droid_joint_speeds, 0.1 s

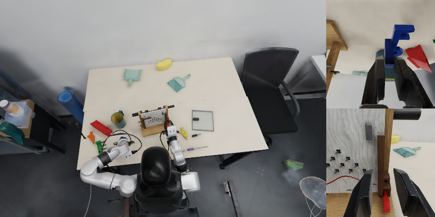R joints -18 2 13 -31 0 38 -6, 356 -51 134, 98 21 -7, 21 -98 0, 27. L joints 88 117 87 -35 41 -5 -59, 261 213 91, 53 17 -83, -31 95 0, 12. Camera -85 -32 1110, 48 0 -88, -3 -100 -2

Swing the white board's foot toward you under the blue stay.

[0.00, 0.00, 0.00, 0.00, 0.00, 0.00, 0.00, 0.67, -0.48, -0.26, -0.36, 0.23, -0.22, -0.05, -0.04, 1.00]
